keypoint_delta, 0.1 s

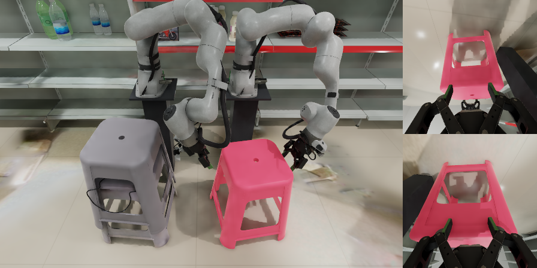R 427 912 852, -42 91 -5, 17 2 -99, 86. L 37 845 809, 48 88 6, -14 1 99, 86. Camera 1349, 0 64 77, 100 0 0

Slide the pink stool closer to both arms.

R495512494495498498491495498 L498507495503497504507499505
